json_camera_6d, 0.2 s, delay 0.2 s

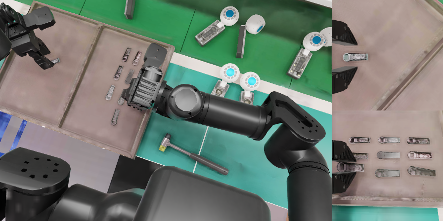R -110 -40 833, -31 5 95, 89 36 27, 18. L -405 -178 868, 1 17 98, 38 91 -16, 41. Camera 862, -1 -18 -98
{"right": {"position": [-0.110, -0.040, 0.833], "rotation": [0.327, -0.931, 0.159, 0.893, 0.360, 0.271], "gripper": 0.018}, "left": {"position": [-0.405, -0.178, 0.868], "rotation": [0.926, -0.374, 0.054, 0.378, 0.911, -0.164], "gripper": 0.041}}

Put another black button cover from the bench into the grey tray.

{"right": {"position": [-0.111, -0.033, 0.854], "rotation": [0.327, -0.931, 0.165, 0.893, 0.361, 0.269], "gripper": 0.003}, "left": {"position": [-0.405, -0.171, 0.890], "rotation": [0.923, -0.381, 0.060, 0.385, 0.907, -0.172], "gripper": 0.030}}
